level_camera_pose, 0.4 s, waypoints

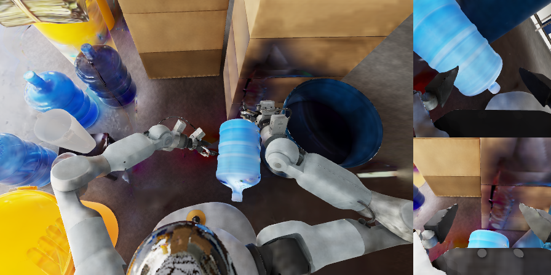R 215 720 422, -9 46 88, 100 0 10, 92. L 63 975 294, 84 55 -4, 36 -60 -71, 92. Camera 1352, 2 94 34, 100 -2 0
R554680356491546588600500510092 L516744324584555496536440429092

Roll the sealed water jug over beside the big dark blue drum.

R554680356491547588600500509092 L515742324584554495535439429092
